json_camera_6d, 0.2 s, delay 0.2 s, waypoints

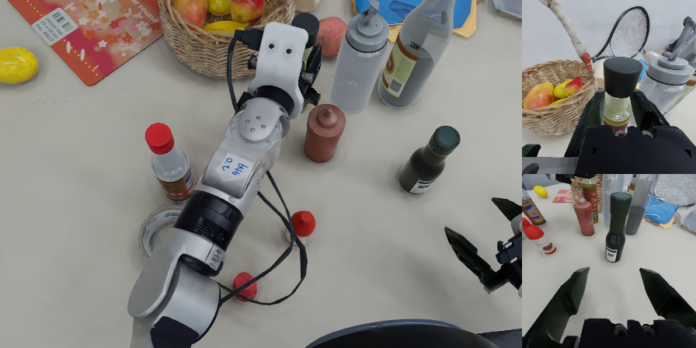R 259 56 610, -45 -56 69, 87 -46 19, 69. L 56 -168 638, 35 -77 54, 94 32 -16, 31. Camera 668, 0 -38 -93
{"right": {"position": [0.259, 0.056, 0.610], "rotation": [-0.212, -0.688, -0.694, 0.869, -0.457, 0.187], "gripper": 0.069}, "left": {"position": [0.056, -0.168, 0.638], "rotation": [0.045, -0.557, -0.829, 0.935, 0.316, -0.161], "gripper": 0.031}}

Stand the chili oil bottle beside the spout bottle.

{"right": {"position": [0.260, 0.055, 0.611], "rotation": [-0.213, -0.690, -0.692, 0.869, -0.457, 0.188], "gripper": 0.070}, "left": {"position": [0.062, -0.167, 0.635], "rotation": [0.073, -0.556, -0.828, 0.927, 0.343, -0.149], "gripper": 0.021}}
